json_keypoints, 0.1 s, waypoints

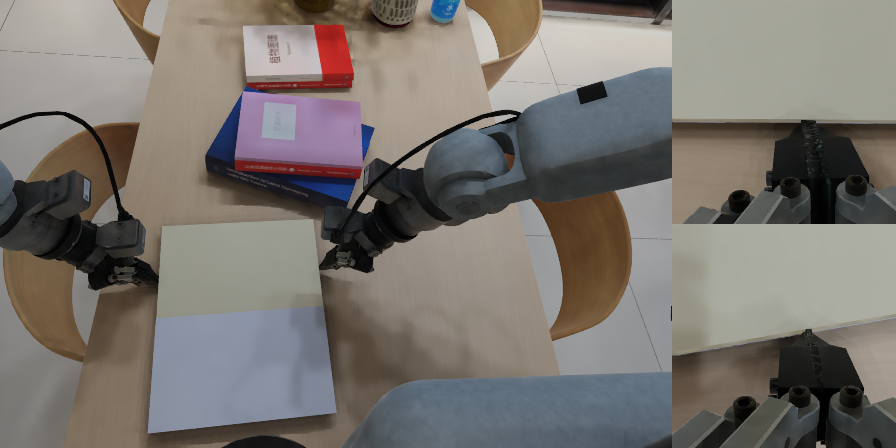R 360 126 16, 5 45 -89, 99 -11 0, 0. L 342 380 11, 6 -45 -89, -99 -13 0, 0. Camera 11 199 718, 52 -12 -85, -6 -99 10
{"right": {"points": [353.6, 71.6, 123.1, 349.7, 127.1, 16.3, 369.6, 124.9, 16.4]}, "left": {"points": [334.4, 433.7, 117.6, 331.6, 378.5, 10.6, 351.5, 381.1, 10.7]}}

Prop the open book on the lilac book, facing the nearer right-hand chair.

{"right": {"points": [339.2, 58.0, 122.0, 334.0, 114.3, 15.7, 353.9, 112.9, 15.8]}, "left": {"points": [327.8, 410.4, 117.1, 324.1, 354.1, 10.7, 344.0, 356.5, 10.6]}}
